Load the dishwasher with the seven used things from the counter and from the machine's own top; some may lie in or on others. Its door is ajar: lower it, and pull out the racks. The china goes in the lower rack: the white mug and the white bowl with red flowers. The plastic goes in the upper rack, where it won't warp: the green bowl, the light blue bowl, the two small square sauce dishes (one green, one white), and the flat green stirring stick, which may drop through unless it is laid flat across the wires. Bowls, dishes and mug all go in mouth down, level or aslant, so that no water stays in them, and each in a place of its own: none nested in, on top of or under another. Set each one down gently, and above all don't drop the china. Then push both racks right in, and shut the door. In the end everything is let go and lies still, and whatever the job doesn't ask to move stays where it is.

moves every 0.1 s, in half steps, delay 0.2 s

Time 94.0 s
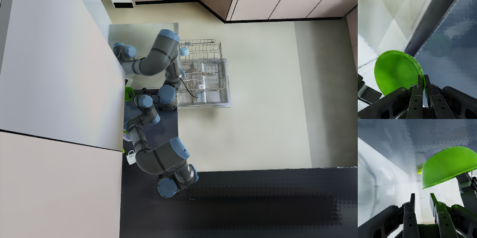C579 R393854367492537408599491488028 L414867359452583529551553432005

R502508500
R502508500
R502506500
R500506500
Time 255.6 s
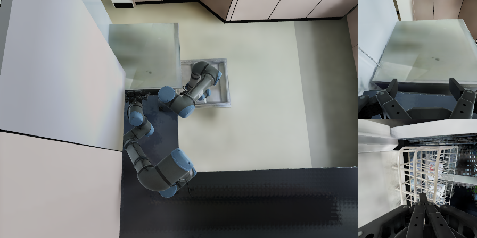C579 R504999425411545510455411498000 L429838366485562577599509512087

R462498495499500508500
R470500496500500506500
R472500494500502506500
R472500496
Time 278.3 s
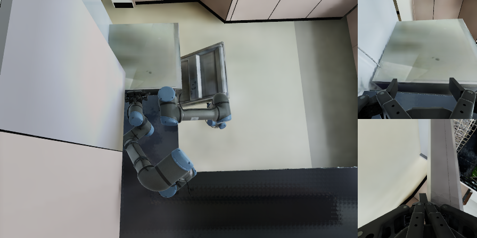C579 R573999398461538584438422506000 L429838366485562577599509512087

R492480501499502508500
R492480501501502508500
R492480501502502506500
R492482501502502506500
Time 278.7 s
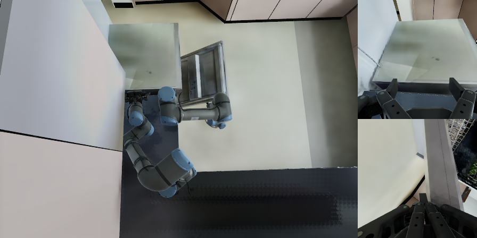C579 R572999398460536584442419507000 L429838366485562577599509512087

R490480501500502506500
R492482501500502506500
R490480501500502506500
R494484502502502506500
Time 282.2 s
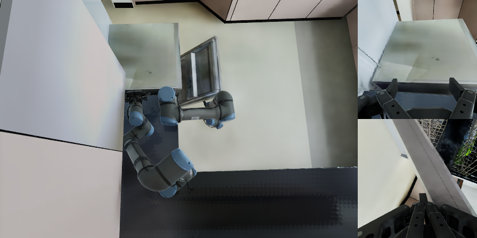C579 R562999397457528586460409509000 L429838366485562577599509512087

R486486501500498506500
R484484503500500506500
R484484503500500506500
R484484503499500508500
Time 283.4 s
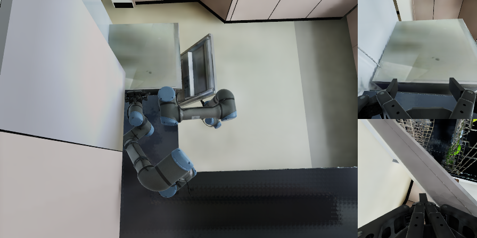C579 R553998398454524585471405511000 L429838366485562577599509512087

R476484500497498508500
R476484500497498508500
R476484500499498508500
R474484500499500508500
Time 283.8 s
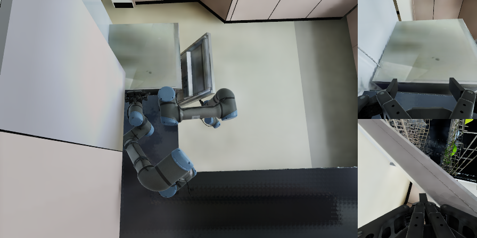C579 R550995398452523585475404512000 L429838366485562577599509512087

R476484500499500508500
R476484500499498508500
R476484500499498508500
R474484500497498508500
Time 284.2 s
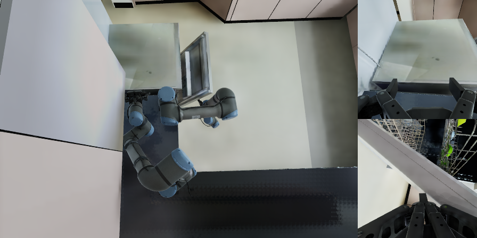C579 R546992398451521585479403512000 L429838366485562577599509512087

R472484500497498508500
R474486500497498508500
R474486500499498508500
R472486500499498508500
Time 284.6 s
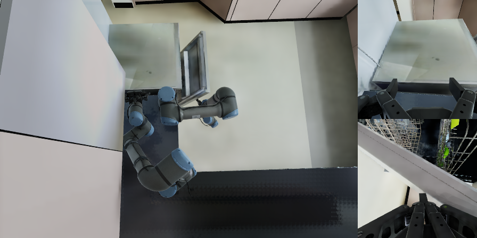C579 R542989398449520584483402513000 L429838366485562577599509512087

R472486500499498508500
R472486500497498508500
R472486500497498508500
R472486500498498506500
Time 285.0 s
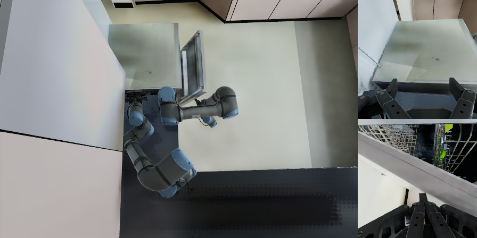C579 R538987398448518584487402513000 L429838366485562577599509512087

R474488498500498506500
R472488498500496506500
R472488498499496508500
R470488500497496508500
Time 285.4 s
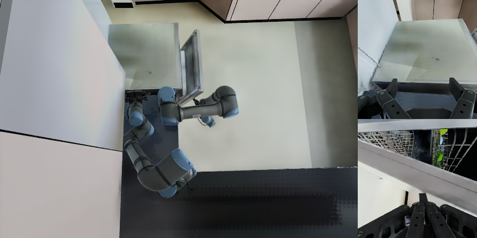C579 R534985398447517583490401514000 L429838366485562577599509512087

R472490500497498508500
R480494499
R482494499
R480494499500498504500
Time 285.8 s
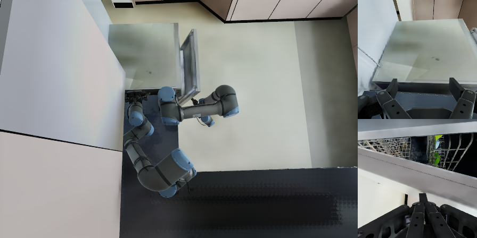C579 R529983397445515582494401514000 L429838366485562577599509512087

R478492498
R482494499500496506500
R482494499
R482494499
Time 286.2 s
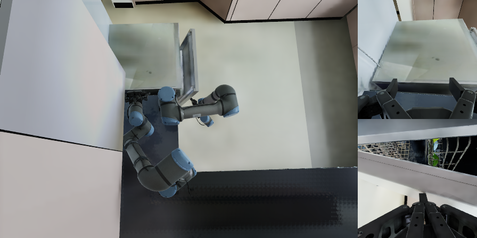C579 R527982397444514582496401514000 L429838366485562577599509512087

R484496499498498502500
R486496499
R486496499498498504500
R486496499
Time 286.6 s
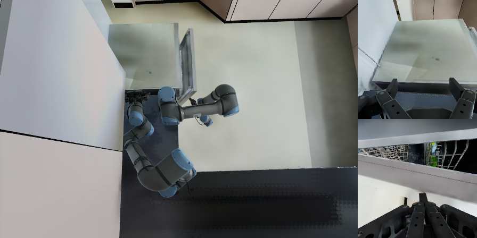C579 R525981397443514581497401515000 L429838366485562577599509512087

R486496499
R488498499500498504500
R488498499
R488498499
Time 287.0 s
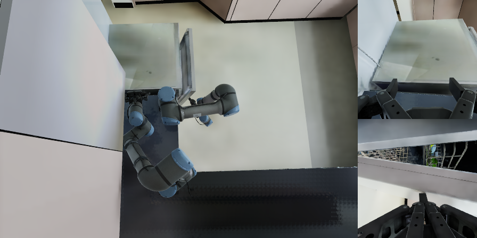C579 R523980397443514581498401515000 L429838366485562577599509512087

R488498499
R488498499
R490498499500498504500
R488498499
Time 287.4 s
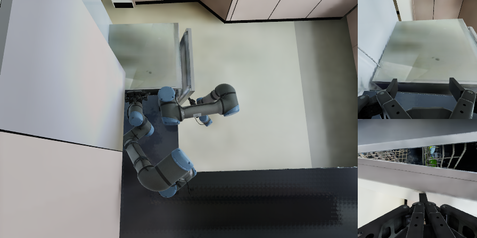C579 R522980397442513580499401515000 L429838366485562577599509512087

R488500497
R488500497
R488500497
R488498499498498502500
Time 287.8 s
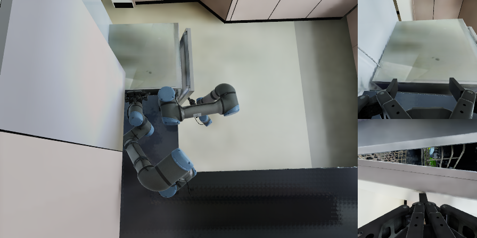C579 R521979397442512580500401515000 L429838366485562577599509512087

R488500499
R488498499
R492500497
R492500497
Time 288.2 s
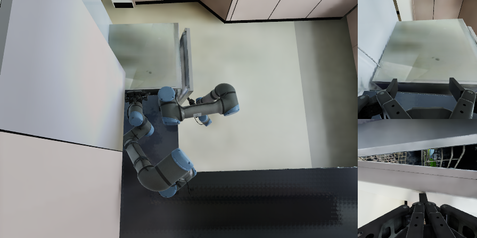C579 R520979397441513580501401516000 L429838366485562577599509512087

R494500498
R494500498
R494500498
R494500498
R494500498
R494500498
R494500500
R494500500
R494500498
R496500498
R494500498
R494500500
R492500499500498504500
R488498499
R482498499500496506500
R476496498498496504500
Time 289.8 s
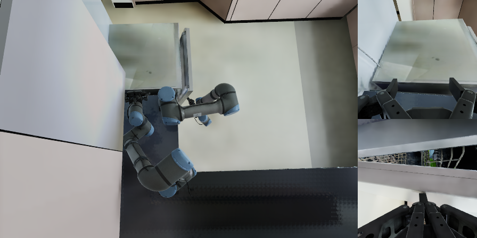C579 R519979397441512580501401516000 L429838366485562577599509512087

R472494498498496506500
R468494498498496506500
R468494498499494508500
R466494497497494508500
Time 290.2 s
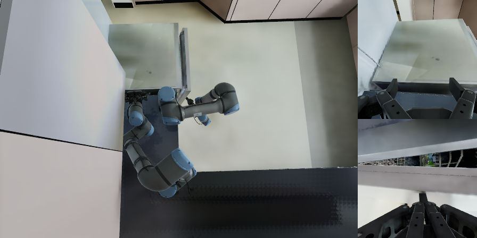C579 R517978397440512579503401517000 L429838366485562577599509512087

R478496496498496506500
R478498496
R478498496500496504500
R476498498500496504500
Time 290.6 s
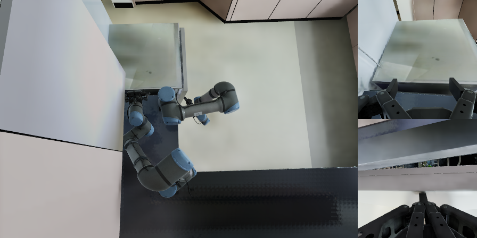C579 R512977397437510577506402518000 L429838366485562577599509512087

R478498498500496506500
R480498499498496504500
R478496498498496506500
R482498497
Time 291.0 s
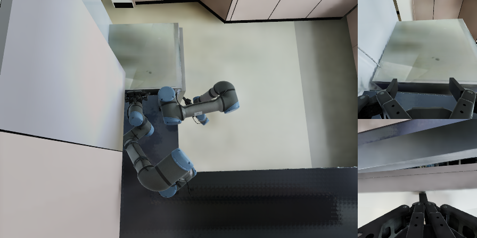C579 R510977397436509576508402518000 L429838366485562577599509512087

R486498497
R486500497500498502500
R484498499500498504500
R484500499
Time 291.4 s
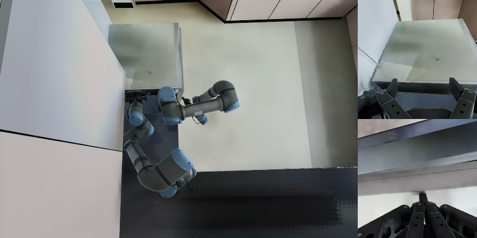C579 R508976397435508575509402519000 L429838366485562577599509512087

R486500499498498504500
R488500497
R488498497
R488498497
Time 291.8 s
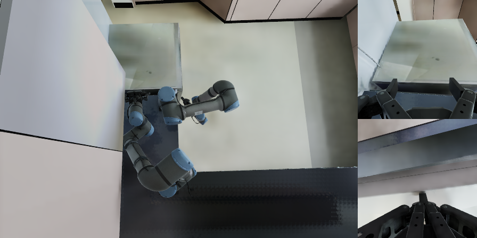C579 R506976397434508575511402519000 L429838366485562577599509512087

R488500499500498502500
R488500499
R490500499500496504500
R492500497
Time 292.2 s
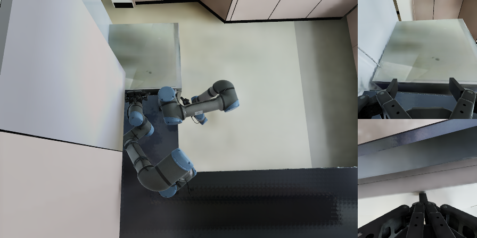C579 R504976397433507574511403520000 L429838366485562577599509512087

R490500497
R490500497
R490500497
R490500497
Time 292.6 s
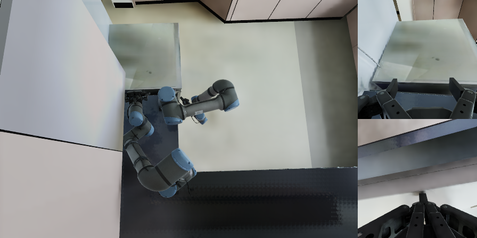C579 R504976397433507574512403520000 L429838366485562577599509512087

R490500499
R488500499
R488500497
R490500497
